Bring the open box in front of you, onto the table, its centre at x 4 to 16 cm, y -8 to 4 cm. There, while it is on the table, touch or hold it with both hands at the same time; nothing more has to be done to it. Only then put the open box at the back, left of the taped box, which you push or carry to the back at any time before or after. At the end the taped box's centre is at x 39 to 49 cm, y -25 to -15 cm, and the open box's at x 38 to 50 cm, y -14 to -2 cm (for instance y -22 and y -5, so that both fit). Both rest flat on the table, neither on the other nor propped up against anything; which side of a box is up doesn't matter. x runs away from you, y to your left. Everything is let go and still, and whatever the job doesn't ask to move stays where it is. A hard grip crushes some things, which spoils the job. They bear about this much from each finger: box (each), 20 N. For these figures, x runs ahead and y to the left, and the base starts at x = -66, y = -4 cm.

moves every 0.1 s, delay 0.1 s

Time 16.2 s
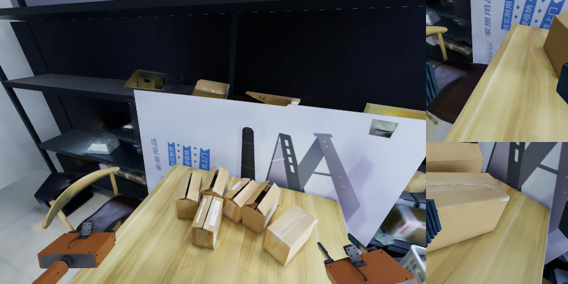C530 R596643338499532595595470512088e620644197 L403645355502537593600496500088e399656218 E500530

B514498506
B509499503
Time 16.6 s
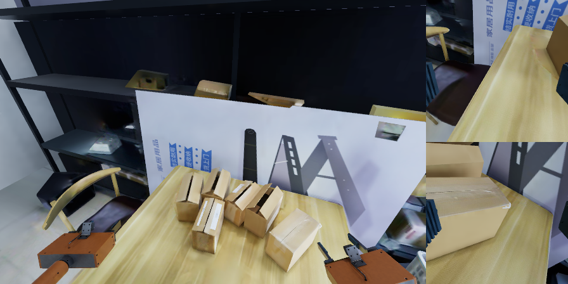C530 R596643338499532595595470512088e620644197 L403645355502537593600496500088e399656218 E500530

hold
hold
E395600
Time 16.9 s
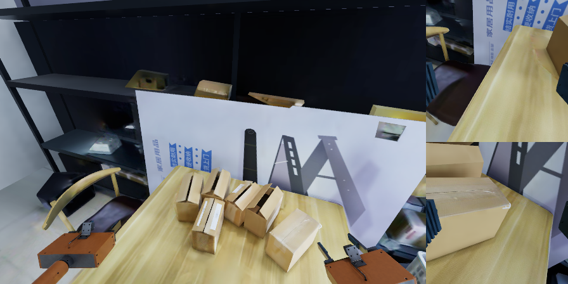C530 R596643338499532595595470512088e620644197 L403645355502537593600496500088e399656218 E498532

E395600
E439556
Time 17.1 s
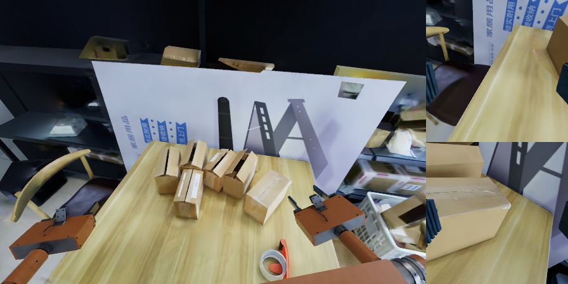C543 R570639356476532592589470533088e626641225 L378641328480537591597496523088e406653193 E488542

E485513
hold
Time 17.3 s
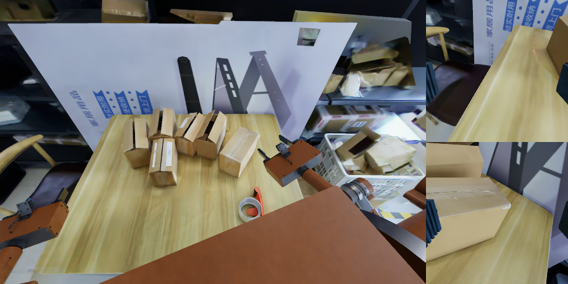C550 R553638364465532588584470545088e626639240 L368640311468537588593496536088e412651180 E479550

hold
R498500498498501502473
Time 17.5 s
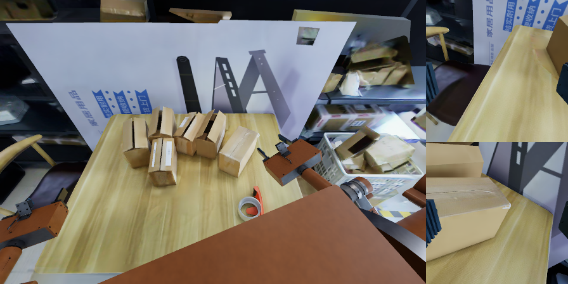C550 R553638364465532588584470545088e626639241 L367640311468537587593496536088e412651180 E479550

R495501497496503504473
R488502494492506509483
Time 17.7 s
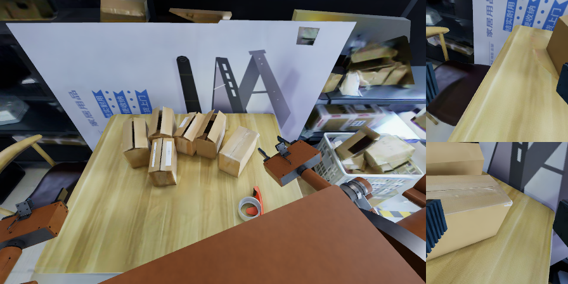C550 R553639363465534588585472544073e624640240 L367640311468537587593496536088e412651180 E479550

R482503490488508513494
R475504487485510517500
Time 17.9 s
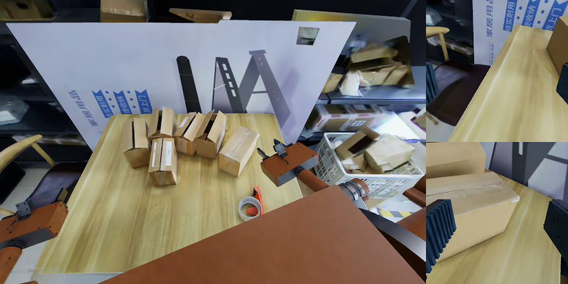C550 R550640361467538586589482542065e616643238 L367640311468537587593496536088e413651180 E479550

R471505485482512521500
R469505483480514522500
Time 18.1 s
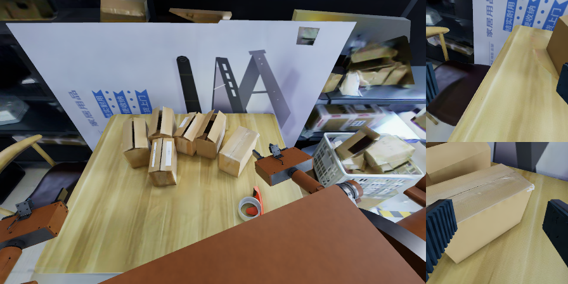C550 R545641358469545584594500535064e602646236 L367640311468537587593496536088e413651180 E479550

R469504483480514522500
R467504484480514523500
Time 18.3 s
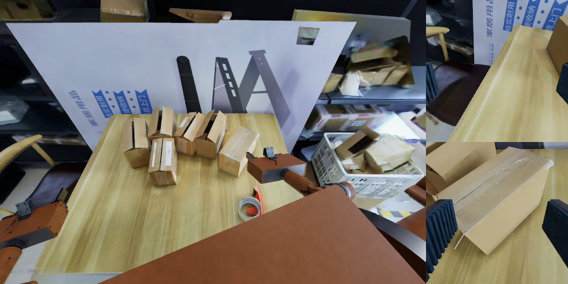C550 R538643354470553579595520523063e584647234 L367640311468537587593496536088e413651180 E479550

R468505484480514523500
R470506487481513523500
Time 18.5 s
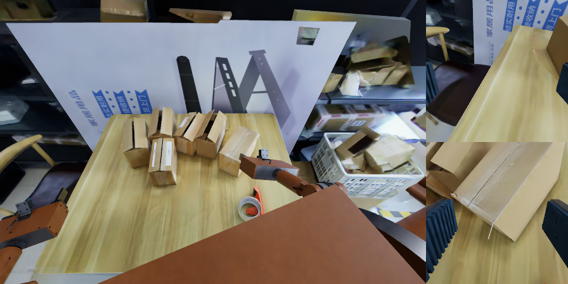C550 R532645351469560574592538509063e568645233 L367640311468537587593496536088e413651180 E479550

R471509488480514522500
R474511491479514522500
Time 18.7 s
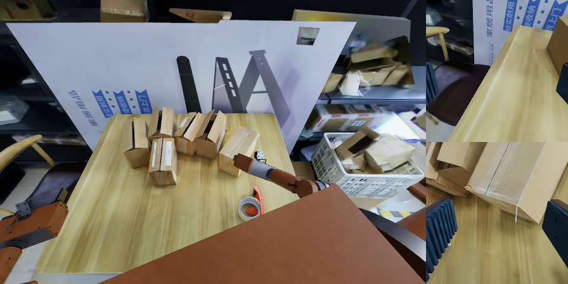C550 R526646348465565568584553492063e555642233 L367640311468537587593496536088e413651180 E479550

R476513494479514523500
R475524502488509514500e497500504
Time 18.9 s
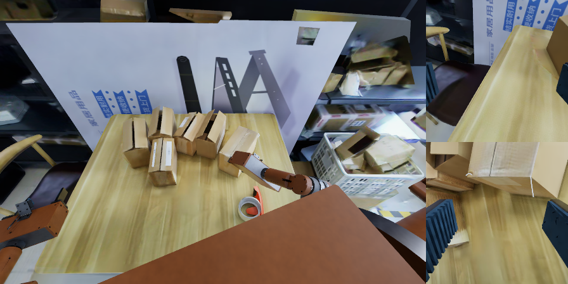C550 R521649346461569561573563474063e546639233 L367640311468537587593496536088e413651180 E479550

R474535508495503506500e519508498
R483539511
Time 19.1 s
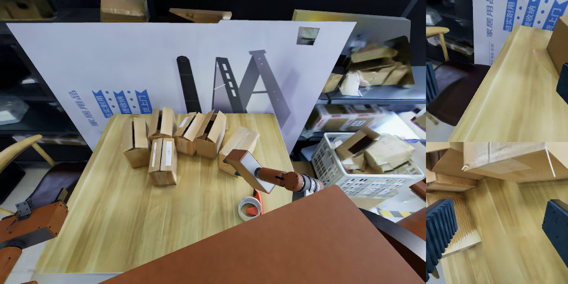C550 R515655348458570558565568465063e545638235 L367640311468537587593496536088e413651180 E479550

R489536515
R495524511e516509507
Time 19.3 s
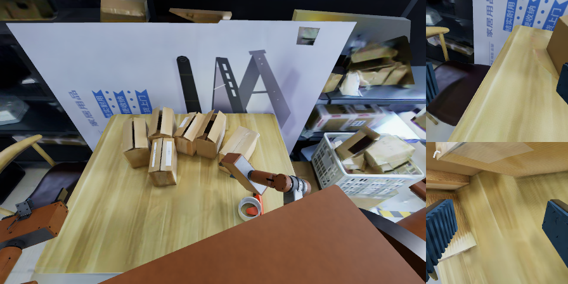C550 R512664350458570557564568464063e548640235 L367640311468537587593496536088e413651180 E479550

R497515507e516509507
R499506504
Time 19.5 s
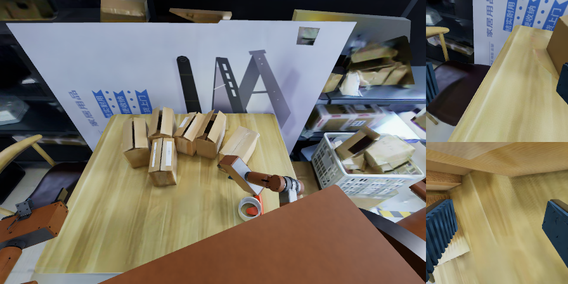C550 R511669352458571557564567464063e550642236 L367640311468537587593496536088e413651180 E479550

hold
hold
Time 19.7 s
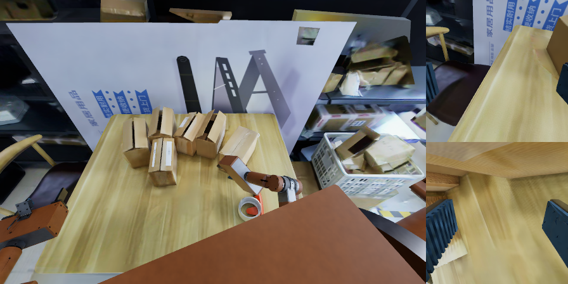C550 R511670353458571557565567464063e552642237 L367640311468537587593496536088e413651180 E479550

hold
R504500504
R508500508
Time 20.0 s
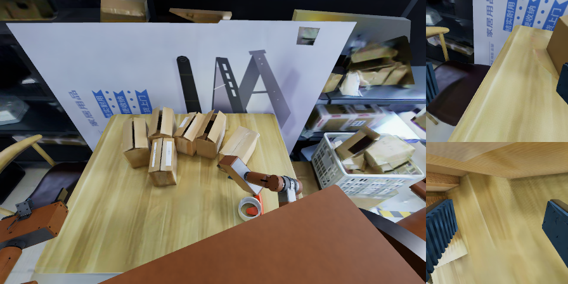C550 R511670353458571557565567464063e552643237 L367640311468537587593496536088e413651180 E479550

R513500513
R516499516
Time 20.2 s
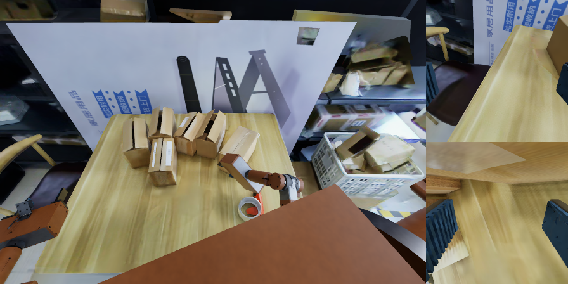C550 R513669355458571557564568464063e553644240 L367640311468537587593496536088e413651180 E479550

R517499520
R516499523501499499500
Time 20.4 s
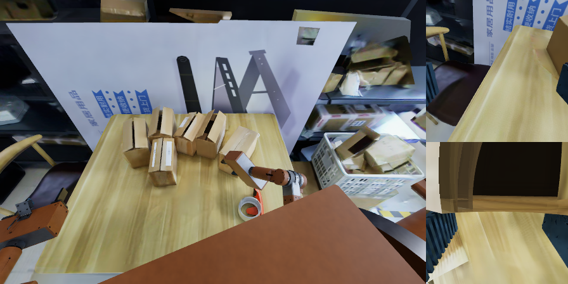C550 R516669359458571557564568464063e555645244 L367640311468537587593496536088e413651180 E479550

R515499527502497498500
R515499530502496498500
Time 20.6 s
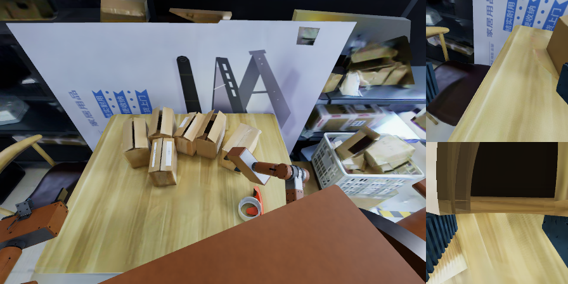C550 R519669364457571557565567465063e557647250 L367640311468537587593496536088e413651180 E479550

R516499531502497498500
R516499531502497498500
